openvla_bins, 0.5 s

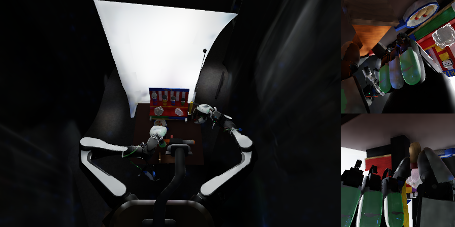R 168 46 1240, -87 46 19, 32 81 -49, 13, tips 47 91 66, 47 53 70, 21 76 6, 35 74 -11, 48 72 -25. L -36 176 1142, 64 44 63, 5 -84 54, 20, tips 31 -93 72, 31 -46 74, 20 -73 13, 36 -71 1, 49 -73 -16. Camera 1123, 1 -54 -84

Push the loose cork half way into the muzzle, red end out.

126 144 86 115 103 146 0 128 128 128 128 128 128 128 128 128 128 128 128 128 128 128 129 127 128 128 131 126 0 128 128 128 128 128 128 128 128 128 128 128 128 128 128 128
